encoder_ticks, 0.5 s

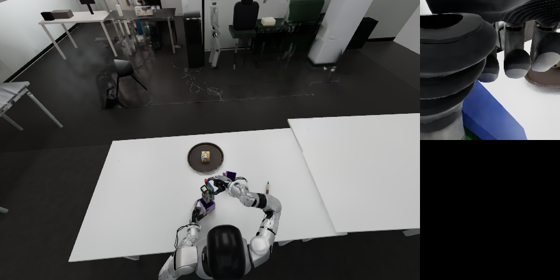R joints -71 -48 43 -30 35 64 19, 285 29 245, -24 64 -73, -92 -39 -4, 54, tips -10 -72 134, -12 -139 131, 4 -79 86, 19 -84 84, 33 -87 74. L joints 18 32 -36 -26 -6 16 35, 260 74 61, 50 -83 -26, 85 52 0, 69, tips -18 58 138, -20 142 132, -1 79 85, 14 83 83, 28 83 77. Camera -73 42 1062, 64 -2 -77, -6 -100 -2
1245,1497,2532,1708,2451,2773,2260,54,-10,-72,134,-12,-139,131,4,-79,86,19,-84,84,33,-87,74,2249,2416,1637,1758,1979,2231,2442,69,-18,58,138,-20,142,132,-1,79,85,14,83,83,28,83,77

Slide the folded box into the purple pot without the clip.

1271,1520,2526,1709,2454,2768,2234,11,-10,-71,134,-12,-140,131,4,-79,86,19,-84,84,33,-87,74,2249,2416,1637,1757,1979,2231,2442,27,-19,58,138,-20,142,132,-1,79,85,14,83,83,28,83,77
